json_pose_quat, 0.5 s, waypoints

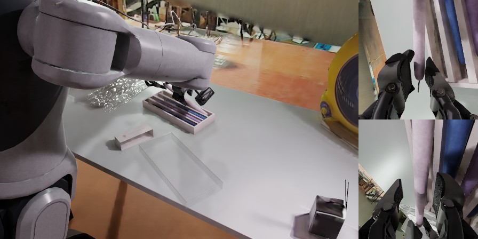R 578 -36 56, 46 12 -88, -88 17 -44, 41. L 590 77 74, 38 -72 -57, -64 24 -73, 13. Camera -254 -623 665, 66 49 -57, 60 -80 0
{"right": {"position": [0.578, -0.036, 0.056], "rotation": [0.219, -0.634, 0.733, -0.109], "gripper": 0.041}, "left": {"position": [0.590, 0.077, 0.074], "rotation": [0.003, -0.407, 0.788, -0.461], "gripper": 0.013}}

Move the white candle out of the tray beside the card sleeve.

{"right": {"position": [0.579, -0.015, 0.047], "rotation": [0.218, -0.631, 0.739, -0.091], "gripper": 0.000}, "left": {"position": [0.590, 0.078, 0.073], "rotation": [0.003, -0.409, 0.788, -0.461], "gripper": 0.012}}
